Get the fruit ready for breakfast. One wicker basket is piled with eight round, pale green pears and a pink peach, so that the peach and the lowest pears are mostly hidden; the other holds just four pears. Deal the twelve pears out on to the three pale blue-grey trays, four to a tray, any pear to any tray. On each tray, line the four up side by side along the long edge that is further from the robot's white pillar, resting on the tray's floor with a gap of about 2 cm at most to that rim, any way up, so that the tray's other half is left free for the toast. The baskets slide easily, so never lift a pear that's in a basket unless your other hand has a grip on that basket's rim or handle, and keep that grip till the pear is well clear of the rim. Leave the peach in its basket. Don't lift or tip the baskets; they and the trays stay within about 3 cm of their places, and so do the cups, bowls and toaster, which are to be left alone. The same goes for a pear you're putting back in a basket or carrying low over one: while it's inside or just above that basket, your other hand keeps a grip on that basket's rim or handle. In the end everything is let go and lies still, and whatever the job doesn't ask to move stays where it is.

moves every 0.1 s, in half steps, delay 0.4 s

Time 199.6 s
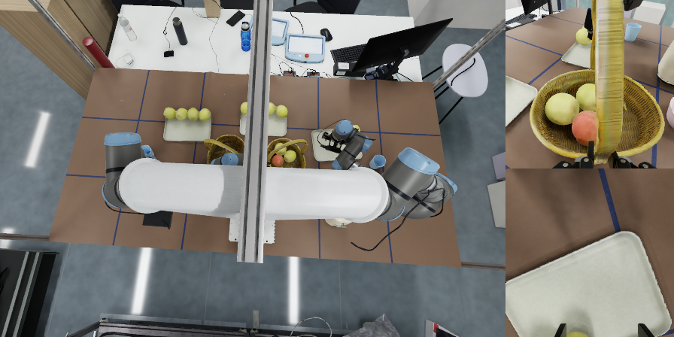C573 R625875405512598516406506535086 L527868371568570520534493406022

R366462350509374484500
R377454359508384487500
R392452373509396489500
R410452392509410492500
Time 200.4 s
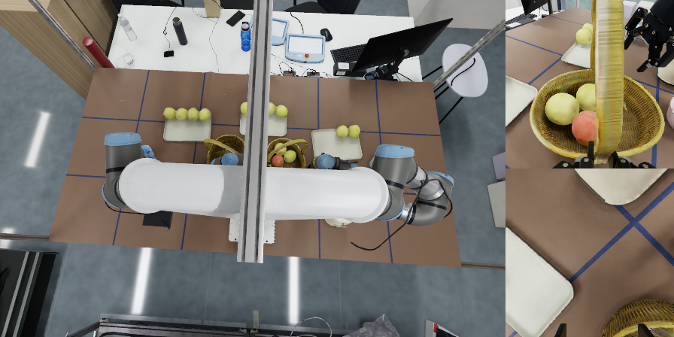C573 R589871367500595530431522431086 L527868371568570520534493406022

R492492489502490499500
R498496494
hold
hold
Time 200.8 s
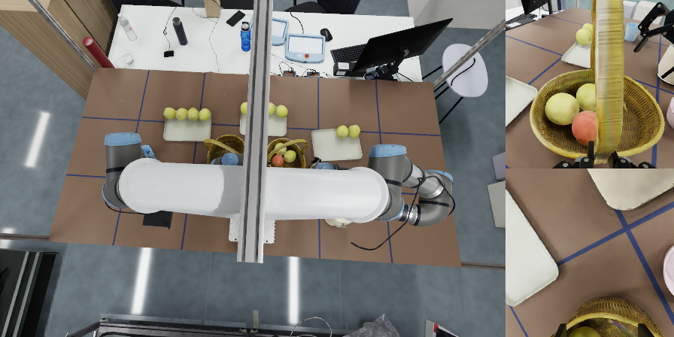C573 R581867359494595532450525417086 L527868371568570520534493406022

R494508509500496497500
R472524534500490493500
R440542568500480486500
R407550608500470478500
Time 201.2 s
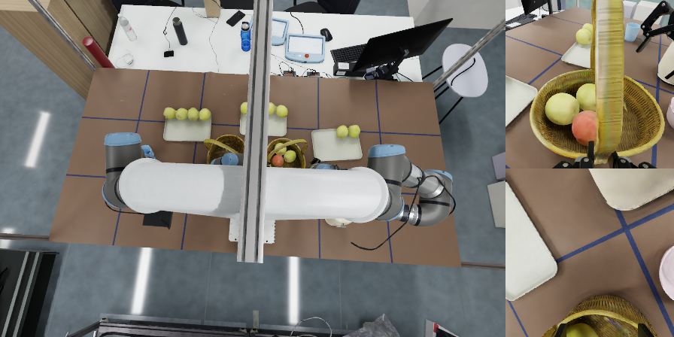C573 R581867358493594532453525416086 L527868371568570520534493406022

R382546635499464474500
R375532646498464472500
R392518629498470477500
R423506593499480484500
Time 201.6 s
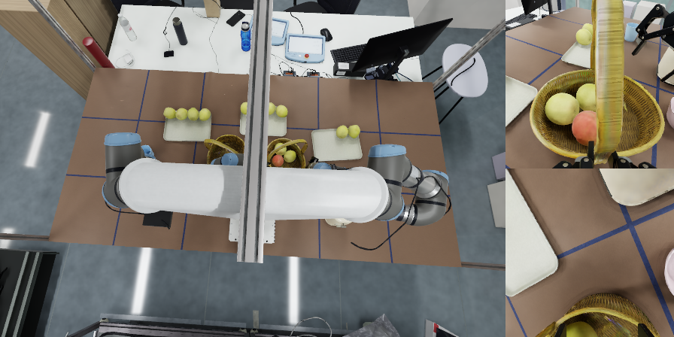C573 R578869361495595532457527414086 L527868371568570520534493406022

R453500559499488491500
R476498532499494496500
R490500517
R494500509
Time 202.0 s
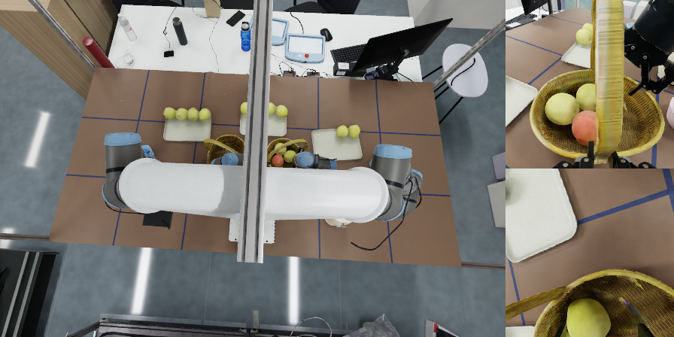C573 R564874376500595531473530409086 L527868371568570520534493406022

R499500506
R500500503
hold
hold
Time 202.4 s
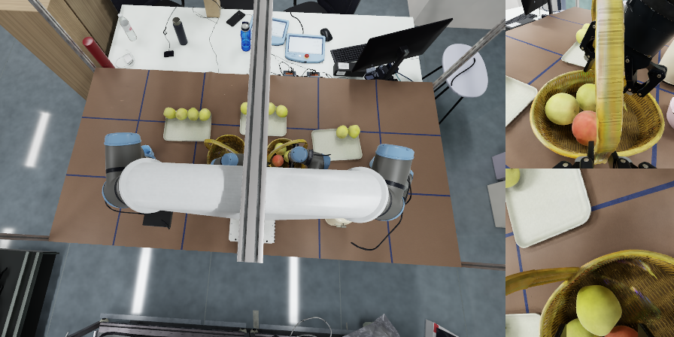C573 R560874381501595531478531407086 L527868371568570520534493406022

hold
hold
R502512503
R502524506
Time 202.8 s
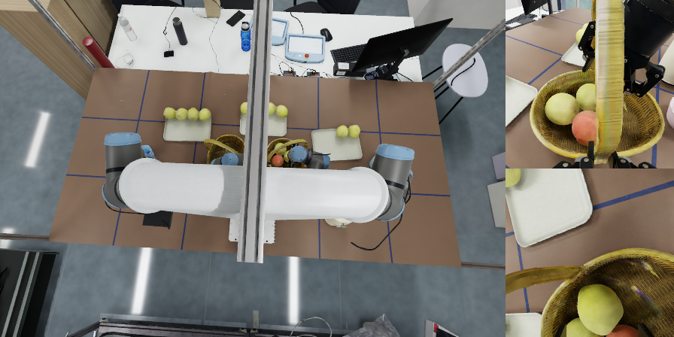C573 R560874382502595531478531407086 L527868371568570520534493406022

R502534510
R504542512
R502544513
R502544513
R500544514
R500544514
R500544514
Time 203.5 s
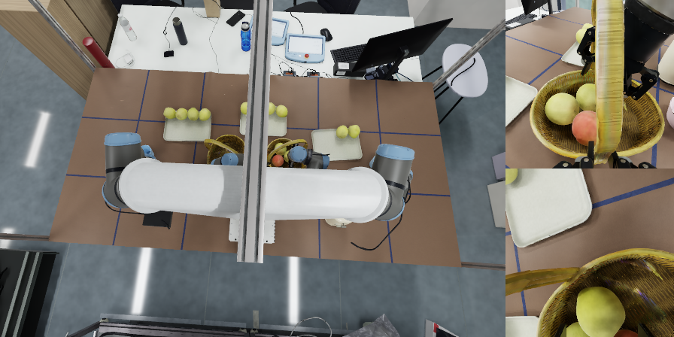C573 R560877383502595531478531407086 L527868371568570520534493406022

R500546514
R500546517
R499544516
R499534513500500500460
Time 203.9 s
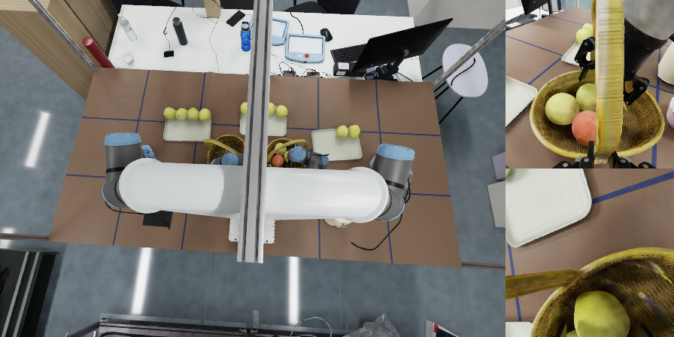C573 R560882384502595531478531407086 L527868371568570520534493406022

R499522508500500500460
R499512506500500500460
R500504503
R498502501500498500460
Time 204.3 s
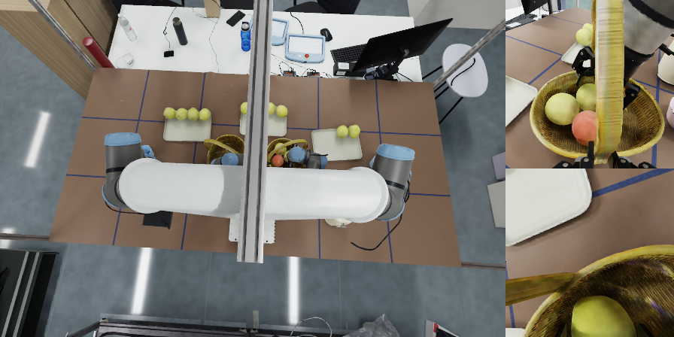C573 R560888386502595531478531407086 L527868371568570520534493406022

R500500500500498500460
R497454485500498500460
R495410472500500500460
R515380441501516504490
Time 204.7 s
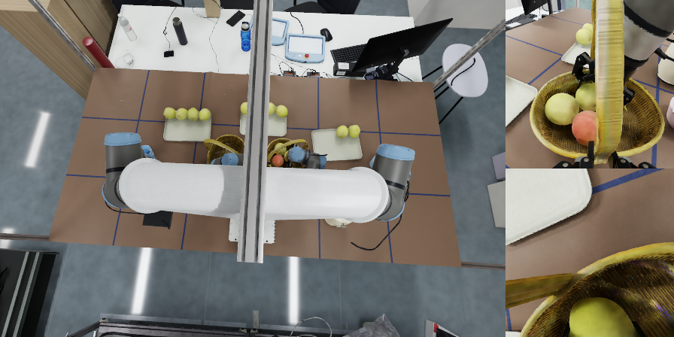C573 R560890387502595531478531407072 L527868371568570520534493406022

R538368415502532506490
R559366393502546510490
R553398412503540508490
R561398406504544509490
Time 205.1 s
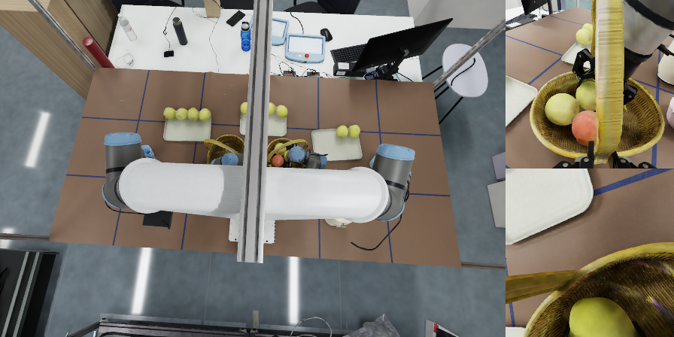C573 R560888387502595531478531407072 L527868371568570520534493406022

R545428432503532508490
R532450451502522506490
R519470472501514504490
R509484484501508502490
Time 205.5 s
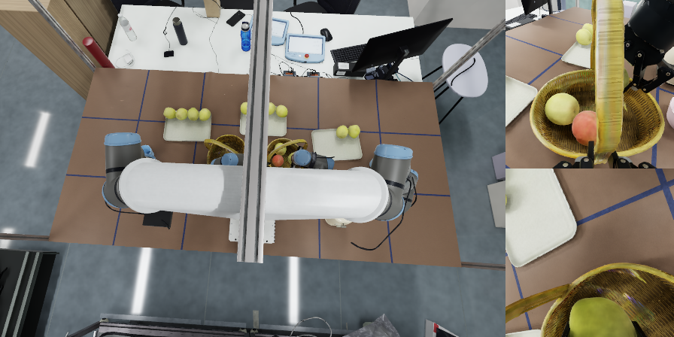C573 R565871376503595531463530412072 L527868371568570520534493406022

R504492492
R504496495
R502498496
hold
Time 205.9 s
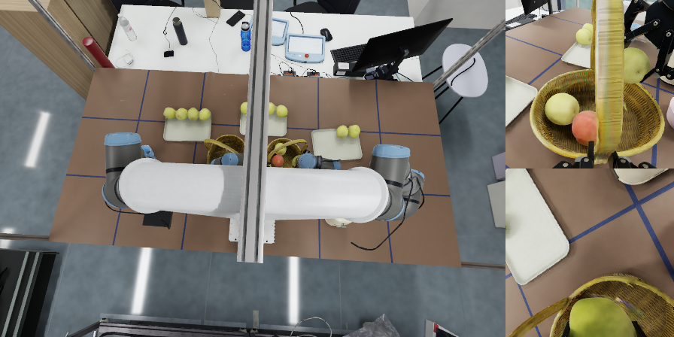C573 R569864369504595532453530417072 L527868371568570520534493406022

hold
hold
hold
hold
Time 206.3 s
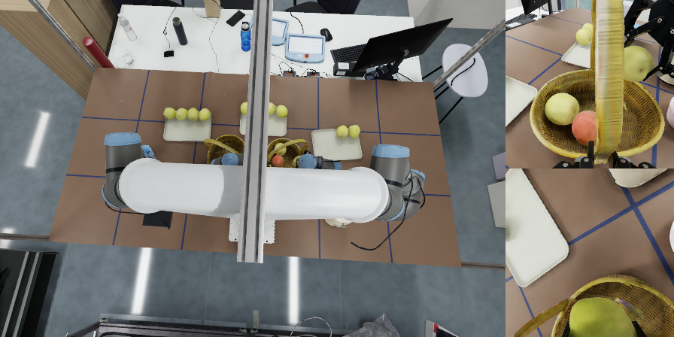C573 R570863368505595532452530418072 L527868371568570520534493406022

R505502504500502500490
R522502514500514503490
R550504526502532506490
R582504541505552511490
R613502550507572514490
R640500558511588519490
R660496562512600521490
R672492558514608524490
R676490553515610526490
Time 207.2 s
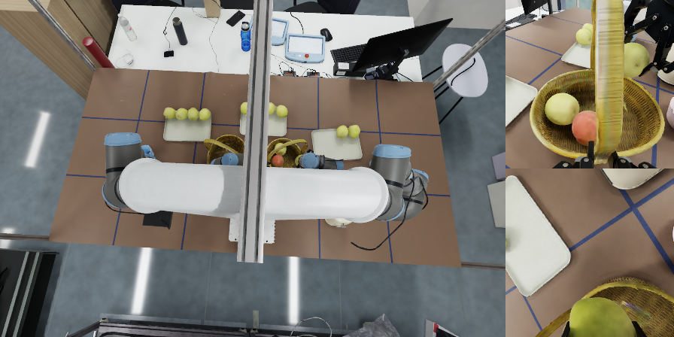C573 R575863371506594532442530424072 L527868371568570520534493406022

R672486544515606526490
R657484537516596523490
R633484527514582520490
R601488520510562515490
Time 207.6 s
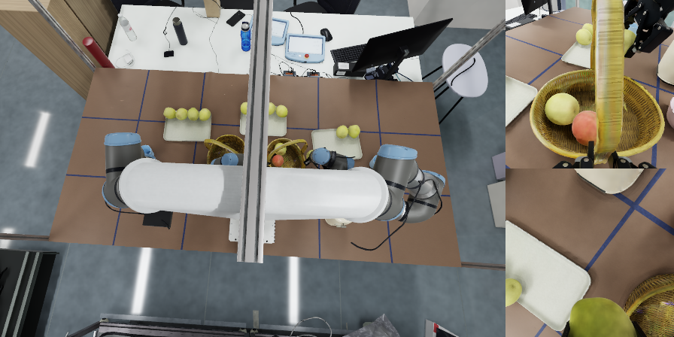C573 R590863377511594533419527449072 L527868371568570520534493406022

R567492512507540510490
R541496506503524505490
R521498502502512503490
R511500502501506502490
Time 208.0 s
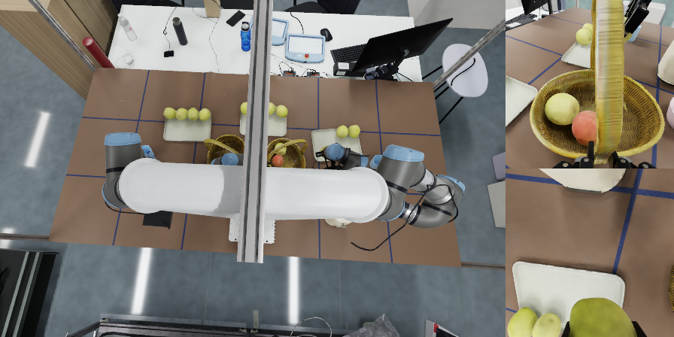C573 R610862382515593534403520489072 L527868371568570520534493406022

R506500501
R504500502
R504508509500506500490
R507530531499518506490
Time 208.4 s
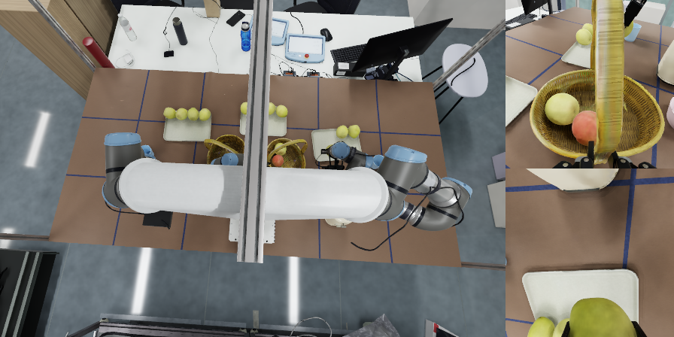C573 R618861383517593534402516506072 L527868371568570520534493406022

R513560564501538512490
R517588605501560519490
R522608643502578523490
R526612677502592528490
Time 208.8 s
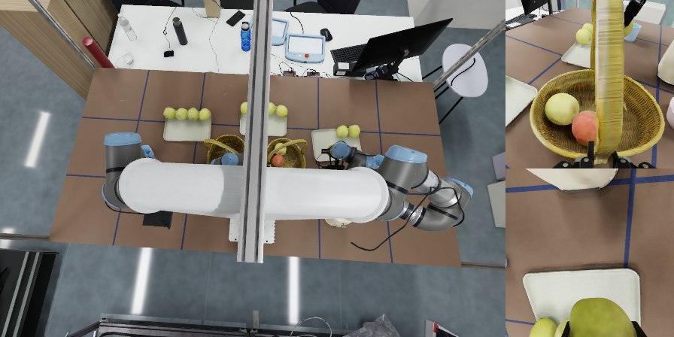C573 R618861384518593533402516508072 L527868371568570520534493406022

R529604696503598529490
R529584699503598529490
R526562681504586527490
R522540643502568520490
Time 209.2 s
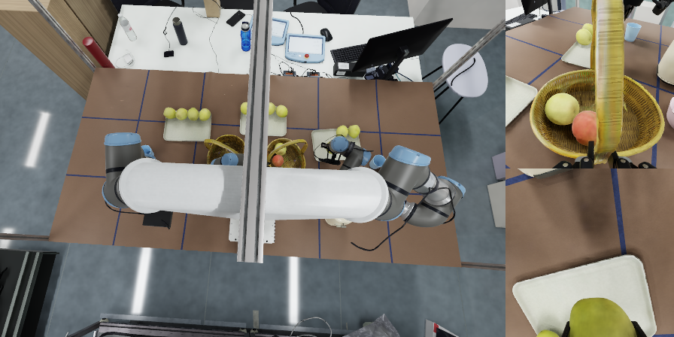C573 R621871395519594530405510529072 L527868371568570520534493406022

R514522597502544513490
R507510559501526509490
R502504530501514504490
R499500516500506503490
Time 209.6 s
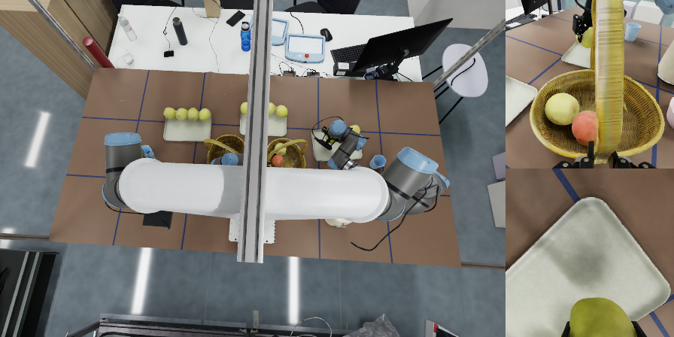C573 R625882417518596523423499564072 L527868371568570520534493406022

R496500508
R496498505
R495498503
hold
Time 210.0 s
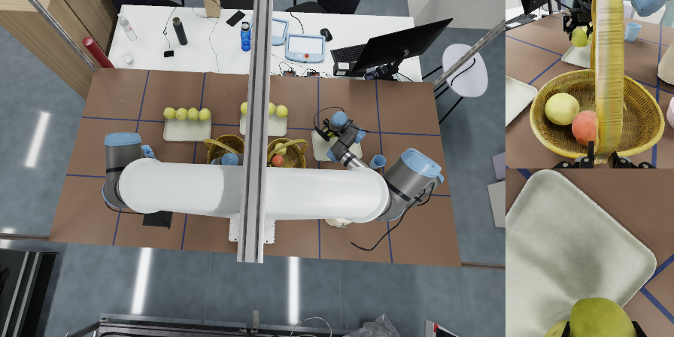C573 R627884426517596521434495575072 L527868371568570520534493406022

hold
hold
hold
hold
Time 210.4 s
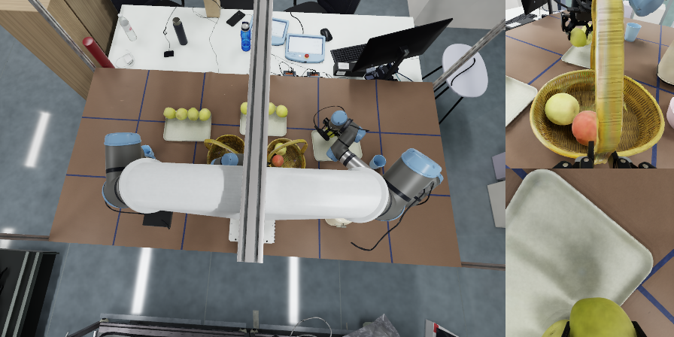C573 R626884427517596521434495575072 L527868371568570520534493406022

R500512497
R502524496
R501536494
R503546493
R503542493
R501532494500500500515
R502520496500500500515
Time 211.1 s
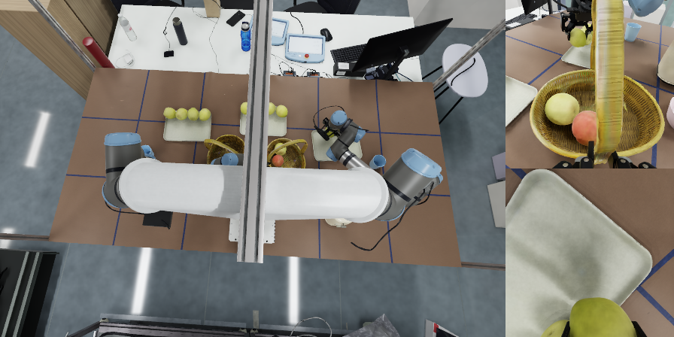C573 R626885427517596521434495575072 L527868371568570520534493406022

R500512497500500500515
R500506497500500500515
R492456491500500500515
R481408484
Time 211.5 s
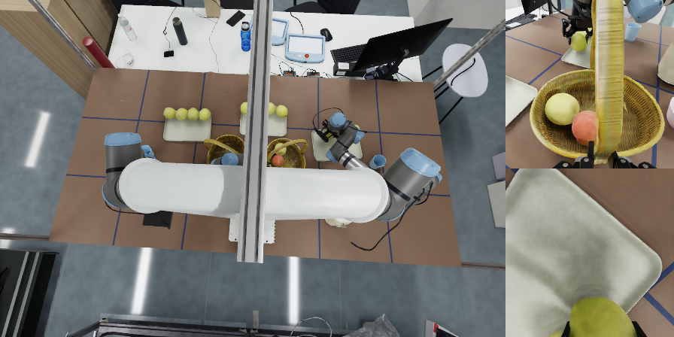C573 R626889426517596521434495575072 L527868371568570520534493406022

R446378472498516501500
R418364462498532504500
R391364456495548506500
R407396465497540507500
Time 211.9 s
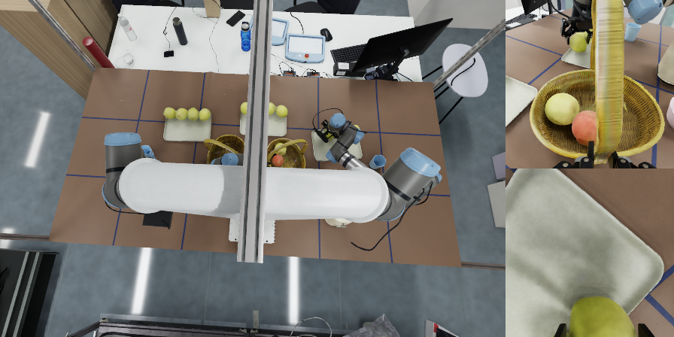C573 R626889426517596521434495575087 L527868371568570520534493406022

R396398463496546508500
R388398458496548508500
R376388455494556509500
R364380451494560509500
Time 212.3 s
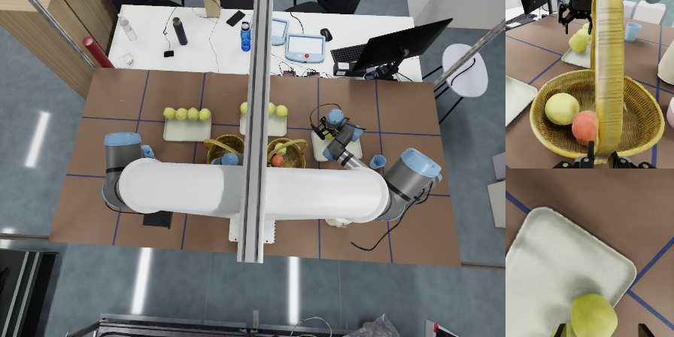C573 R618874422518597518442495582087 L527868371568570520534493406022

R393406462495548506500
R389402460495548506500
R387400460495550506500
R373388454494556509500
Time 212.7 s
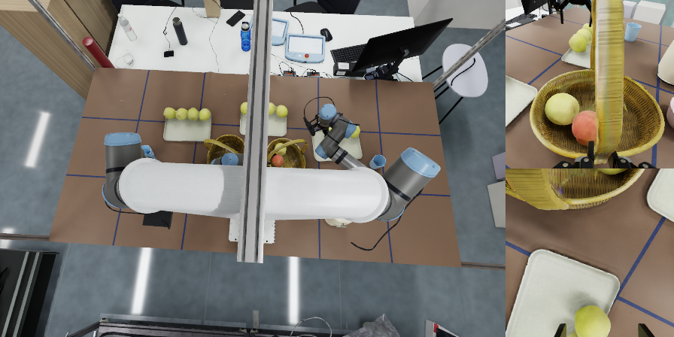C573 R604861418518598513460495592087 L527868371568570520534493406022

R364380451494560509500
R392406461496548508500
R391402459496548508500
R385400458496550508500
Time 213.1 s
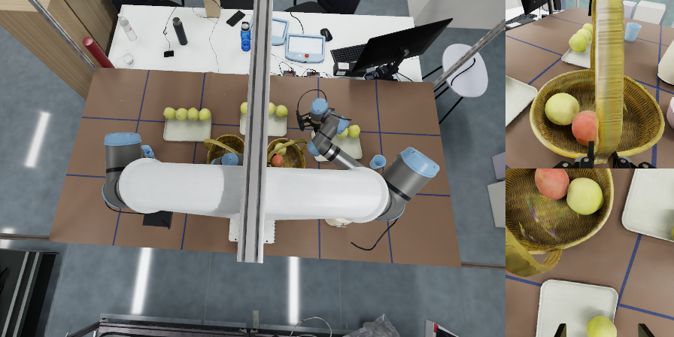C573 R593851414517598508478496598087 L527868371568570520534493406022

R373388454494556509500
R399410463495544506500
R428436474496532505500
R459462483497518502500
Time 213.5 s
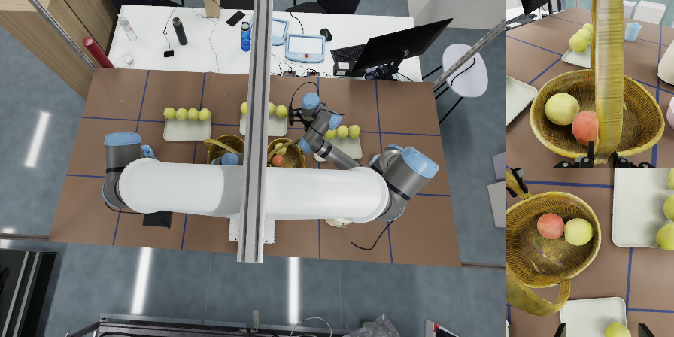C573 R576837408515599501503498600087 L527868371568570520534493406022

R479482490498508501500
R489490495
R493496497
R496498498
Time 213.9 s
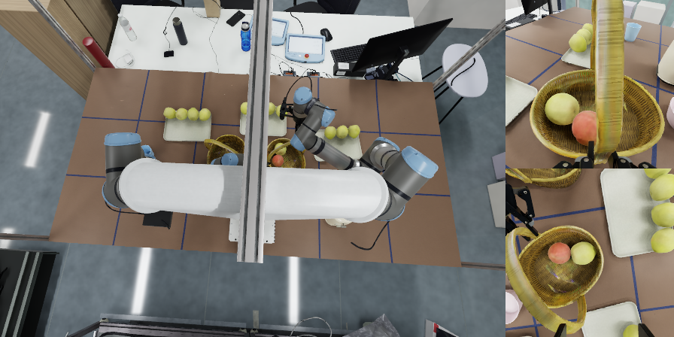C573 R564826404512599497522501597087 L527868371568570520534493406022

hold
hold
hold
hold
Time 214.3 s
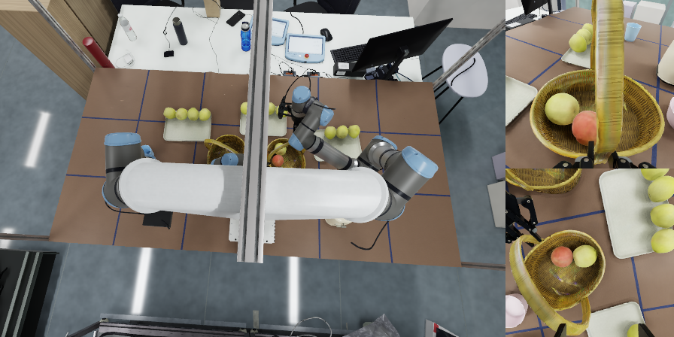C573 R562824403511599496525501597087 L527868371568570520534493406022

R501502502501502502500
R502502506501510502500
R502504510503520505500
R501504516503534508500
R502504523502548510500
R503504529502562513500
R502502535501572516500
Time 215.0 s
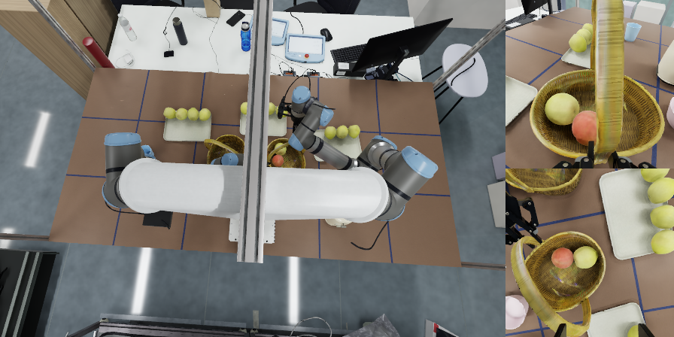C573 R562824403510599496526501597087 L527868371568570520534493406022

R505502538500582517500
R506500540498588518500
R507500541497592519500
R510498542495594521500
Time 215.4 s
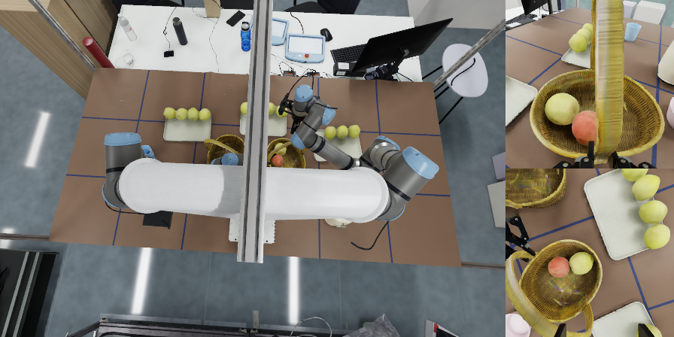C573 R561824405505600496542501591087 L527868371568570520534493406022

R511496541492594520500
R513494540491592518500
R516492537488588518500
R516492533488582518500
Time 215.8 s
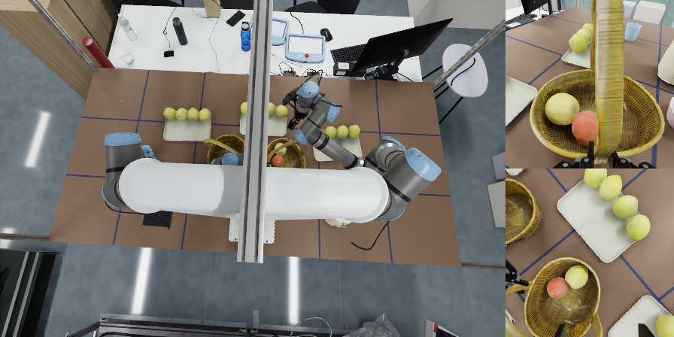C573 R561824409497600495567505574087 L527868371568570520534493406022

R516492530487574516500
R515492526488564514500
R515492521490552510500
R513494515493538507500
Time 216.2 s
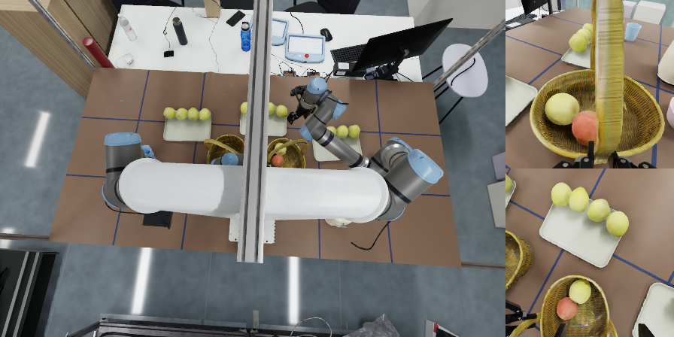C573 R562824414486599495591515539087 L527868371568570520534493406022

R510496510495524503500
R507498507497514502500
R506500505498508501500
R505500504
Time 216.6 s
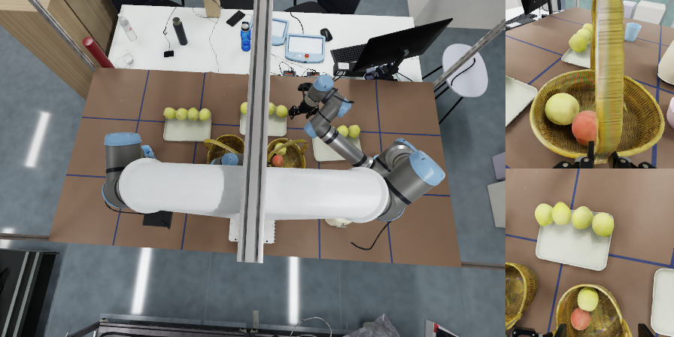C573 R564823417478598495597522512087 L527868371568570520534493406022

R505500504
R504500502
hold
hold
